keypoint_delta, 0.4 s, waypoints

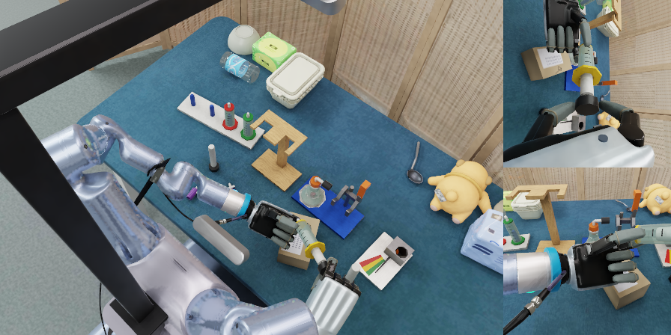R 157 957 318, 15 52 84, 38 -81 44, 31, tips 3 73 131, 5 127 139, -7 87 84, -25 86 81, -44 91 80. L 116 1002 430, 57 -63 -52, 74 67 0, 30, tips -1 68 136, 1 122 144, 11 83 87, 29 84 82, 48 90 80. Camera 1196, 0 86 51, 100 0 0

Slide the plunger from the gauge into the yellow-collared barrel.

R495506514511476514488526488t500500500i500500500r500500500l500500500 L500499499478481500522521500t500500500i500499500l500500500
